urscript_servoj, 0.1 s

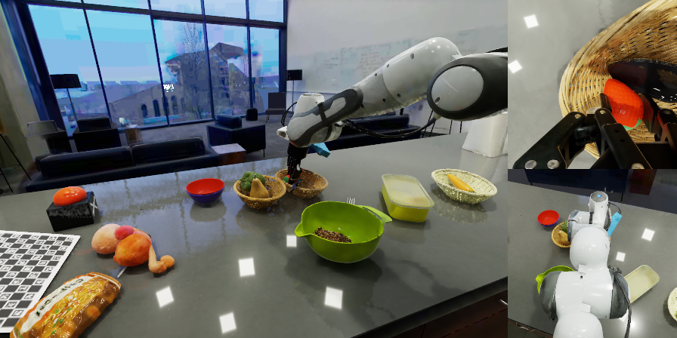R joints 10 52 0 -69 1 137 -66, 814 154 33, 29 6 -96, -93 27 -26, 35. Camera 3 588 416, 89 -31 -35, -34 -94 -4
servoj([0.1810, 0.9035, 0.0078, -1.2030, 0.0254, 2.3902, -1.1491])
rq_move(153)

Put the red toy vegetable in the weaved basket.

servoj([0.1797, 0.9071, 0.0077, -1.2023, 0.0248, 2.3945, -1.1506])
rq_move(254)
